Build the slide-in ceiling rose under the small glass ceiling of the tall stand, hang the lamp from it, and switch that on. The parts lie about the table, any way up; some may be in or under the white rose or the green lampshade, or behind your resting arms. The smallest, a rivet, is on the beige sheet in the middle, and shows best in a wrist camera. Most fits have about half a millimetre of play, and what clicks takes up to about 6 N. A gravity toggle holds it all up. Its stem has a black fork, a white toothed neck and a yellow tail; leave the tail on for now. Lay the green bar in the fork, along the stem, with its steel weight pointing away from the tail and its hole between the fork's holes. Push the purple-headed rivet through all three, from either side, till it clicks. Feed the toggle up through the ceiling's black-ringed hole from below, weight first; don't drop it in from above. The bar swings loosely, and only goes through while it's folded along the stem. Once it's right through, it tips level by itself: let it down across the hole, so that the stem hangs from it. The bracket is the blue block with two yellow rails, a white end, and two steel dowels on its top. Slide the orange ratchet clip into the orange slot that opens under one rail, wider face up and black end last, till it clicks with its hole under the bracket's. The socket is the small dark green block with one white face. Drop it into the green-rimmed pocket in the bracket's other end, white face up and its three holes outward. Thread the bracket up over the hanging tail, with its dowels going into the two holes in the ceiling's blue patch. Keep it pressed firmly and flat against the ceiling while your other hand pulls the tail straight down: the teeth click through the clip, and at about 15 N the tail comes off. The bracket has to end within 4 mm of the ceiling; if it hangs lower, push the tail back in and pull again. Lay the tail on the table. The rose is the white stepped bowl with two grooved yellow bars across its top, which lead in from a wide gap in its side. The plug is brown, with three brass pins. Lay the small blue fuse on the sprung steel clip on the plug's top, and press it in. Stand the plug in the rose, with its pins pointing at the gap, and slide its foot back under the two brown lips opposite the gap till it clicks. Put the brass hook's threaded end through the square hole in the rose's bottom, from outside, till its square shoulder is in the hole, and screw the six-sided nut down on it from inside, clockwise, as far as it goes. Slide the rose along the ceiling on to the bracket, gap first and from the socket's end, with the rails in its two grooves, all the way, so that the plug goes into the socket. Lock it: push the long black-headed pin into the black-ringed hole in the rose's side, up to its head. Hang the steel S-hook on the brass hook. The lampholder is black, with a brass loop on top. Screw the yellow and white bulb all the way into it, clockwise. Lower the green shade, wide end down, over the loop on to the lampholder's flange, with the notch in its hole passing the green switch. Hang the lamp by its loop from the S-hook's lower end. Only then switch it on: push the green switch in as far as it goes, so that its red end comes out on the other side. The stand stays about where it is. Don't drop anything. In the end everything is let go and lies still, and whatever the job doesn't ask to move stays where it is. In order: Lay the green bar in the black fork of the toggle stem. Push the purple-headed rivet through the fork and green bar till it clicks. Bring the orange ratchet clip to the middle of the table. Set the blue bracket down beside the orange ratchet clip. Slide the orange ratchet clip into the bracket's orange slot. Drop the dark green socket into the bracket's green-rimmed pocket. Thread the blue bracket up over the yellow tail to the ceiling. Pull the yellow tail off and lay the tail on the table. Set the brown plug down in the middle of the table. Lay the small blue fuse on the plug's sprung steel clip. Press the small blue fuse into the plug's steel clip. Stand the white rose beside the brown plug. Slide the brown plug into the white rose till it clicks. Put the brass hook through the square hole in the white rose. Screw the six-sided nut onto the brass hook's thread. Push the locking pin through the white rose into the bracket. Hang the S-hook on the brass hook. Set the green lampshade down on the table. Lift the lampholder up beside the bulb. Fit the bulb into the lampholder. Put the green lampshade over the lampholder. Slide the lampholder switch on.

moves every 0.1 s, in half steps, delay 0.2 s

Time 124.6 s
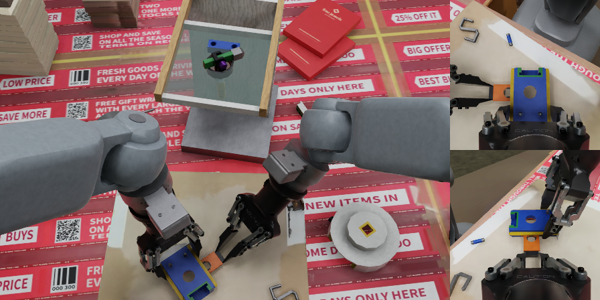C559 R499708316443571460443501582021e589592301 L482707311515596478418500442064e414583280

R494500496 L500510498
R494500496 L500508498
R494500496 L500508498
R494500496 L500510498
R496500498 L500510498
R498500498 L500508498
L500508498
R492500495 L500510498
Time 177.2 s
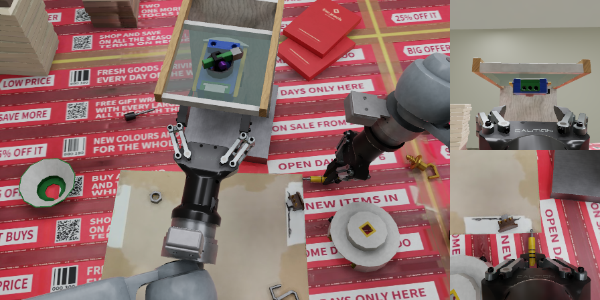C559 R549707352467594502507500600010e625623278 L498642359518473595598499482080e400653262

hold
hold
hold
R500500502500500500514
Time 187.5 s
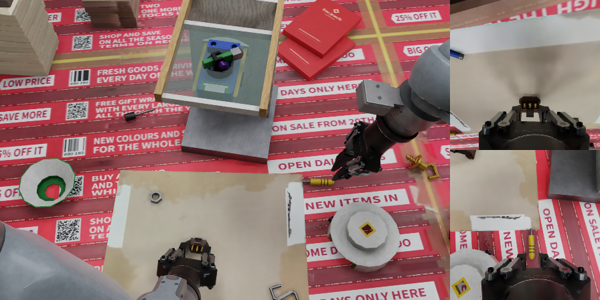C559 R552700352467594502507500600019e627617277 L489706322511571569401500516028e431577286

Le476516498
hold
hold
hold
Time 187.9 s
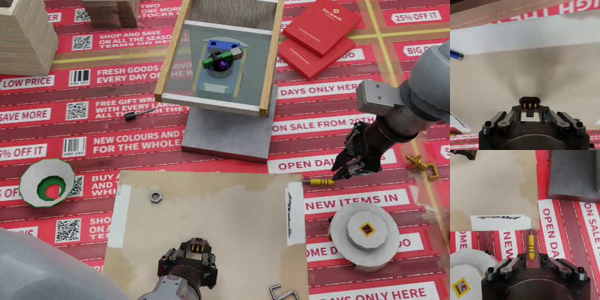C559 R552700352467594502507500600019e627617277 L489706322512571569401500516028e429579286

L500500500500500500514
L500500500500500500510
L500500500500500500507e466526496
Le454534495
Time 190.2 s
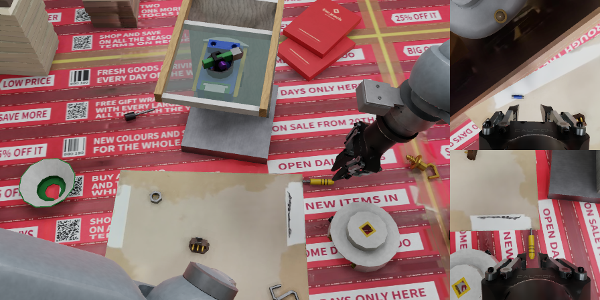C559 R552700352467594502507500600019e627617277 L504699291516595526419498559036e419573278

L506502498
hold
hold
hold
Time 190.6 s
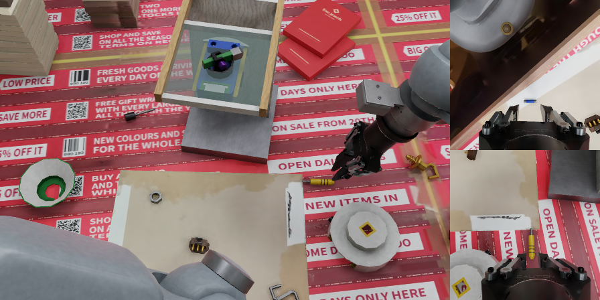C559 R552700352467594502507500600019e627617277 L505699289516596521422500562036e422574280

L502518506
L503536510500496500500
L501542508
L501534508
L502524506
L502516504e497526510
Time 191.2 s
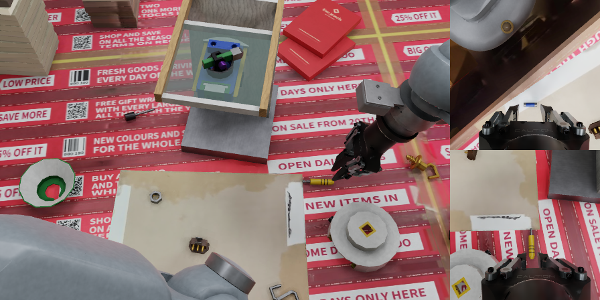C559 R552700352467594502507500600019e627617277 L506705291516596521421500561036e423577282

L500506504e494520506
L498504502
L498504500
L498504500
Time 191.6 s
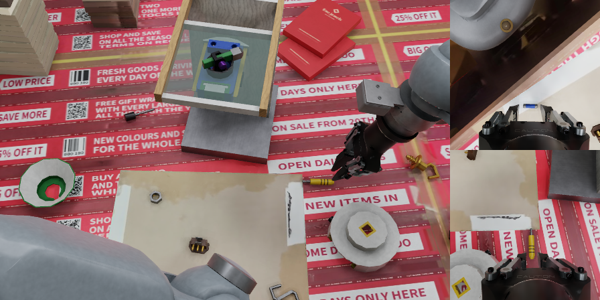C559 R552700352467594502507500600019e627617277 L507708291516596521421500561036e423580284

L498504500
L498504500
L498504500
L498504500
L498504500
L498504500
L498504500
L498504500
L498504500
L498504500500500502473
L498504502500500502473
L496504502500500502480
L494504502500500502487
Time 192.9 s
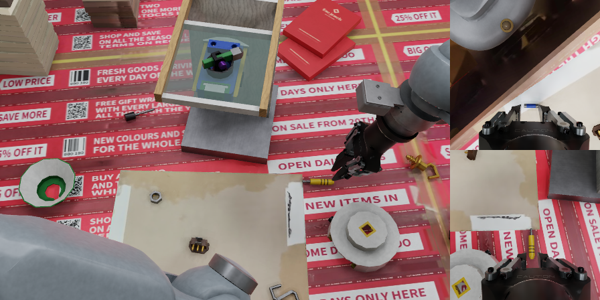C559 R552700352467594502507500600019e627617277 L507708291516596521421500561023e423581284

L494504502500498502487
L494504502500498500487
L494504502
L494504500
L496504498
L496504500
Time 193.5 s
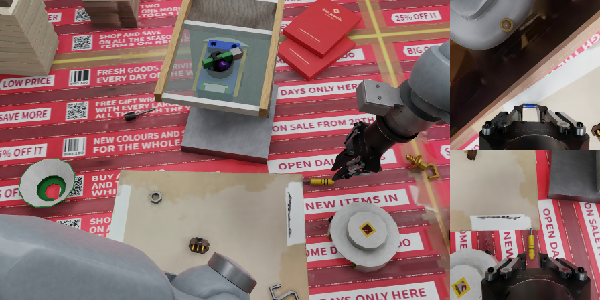C559 R552700352467594502507500600019e627617277 L507708292517596521421500561023e423580284

L496504500
L496504498
L496504498
L496504500
L496504500
L496486498
L496466498
L482462533504486500490
L464472566506472500490
L448482591506460500490
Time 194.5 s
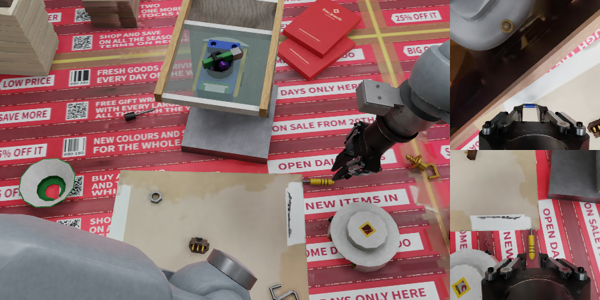C559 R552700352467594502507500600019e627617277 L506704292516596521419500559023e422578282

L441488602508454499490
L443492601508456497490e465518488
L446494591508460497490e469520490
L461494570506470496490
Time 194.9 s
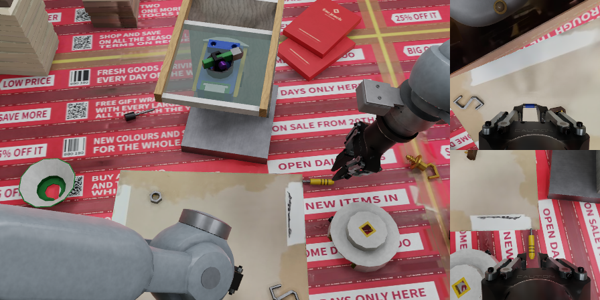C559 R552700352467594502507500600019e627617277 L495700312509595530405498532023e416578278

L473494550504478498490
L484498525502488500490
L493500510
hold
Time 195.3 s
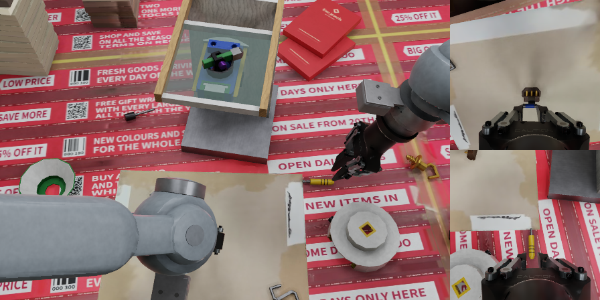C559 R552700352467594502507500600019e627617277 L490699322505594534401499517023e412580277

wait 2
L496508498504500498490
L496514494506500498490
L499518488
L502512494
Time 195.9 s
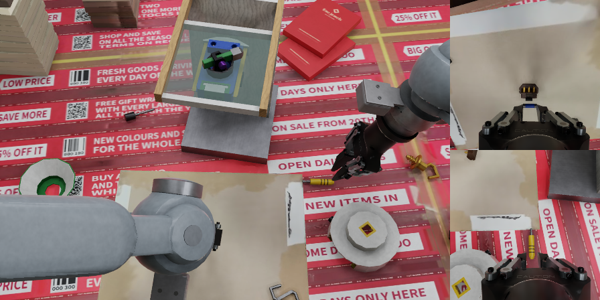C559 R552700352467594502507500600019e627617277 L489700323505593537401499515023e412580277

L502506498
hold
hold
hold
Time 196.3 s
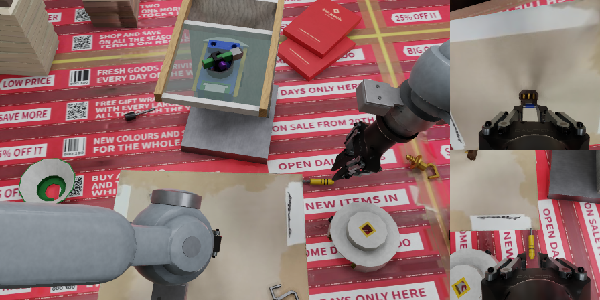C559 R552700352467594502507500600019e627617277 L489702322505593537401499516023e412581278

L502502500
L504502500
L502504500
L502504500
L502504500
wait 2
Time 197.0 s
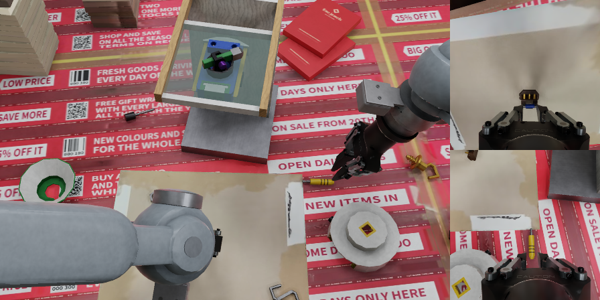C559 R552700352467594502507500600019e627617277 L489702322505593537401499516023e412582278

hold
hold
L500498498
hold
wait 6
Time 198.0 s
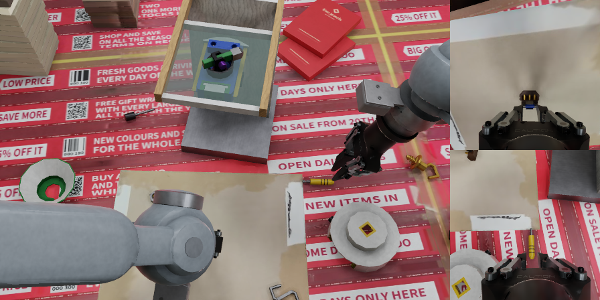C559 R552700352467594502507500600019e627617277 L490702322506593537401500516023e412582278

L500498502500500500514
L500498502500500500507
hold
hold
L500486502
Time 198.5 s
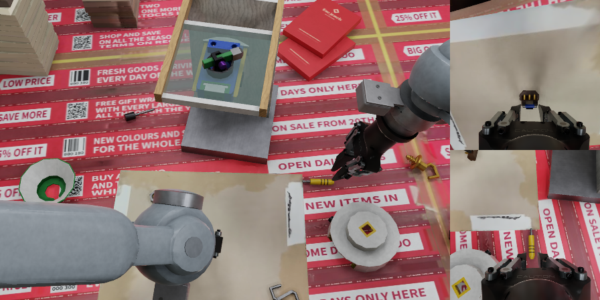C559 R552700352467594502507500600019e627617277 L489702322506593537401499516030e412581278

L500474502
L502480502
L502494498
hold
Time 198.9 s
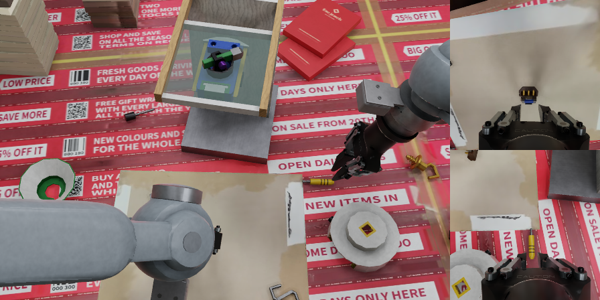C559 R552700352467594502507500600019e627617277 L489699323505593537401500516030e412580277

hold
hold
hold
L500502496500500500486
L498506494500500500486
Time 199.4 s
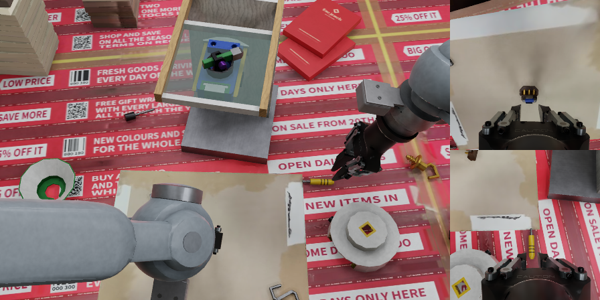C559 R552700352467594502507500600019e627617277 L489699322506593537401500516030e412580277

L498508496500500500490
L498510498
L498510500
L500512500
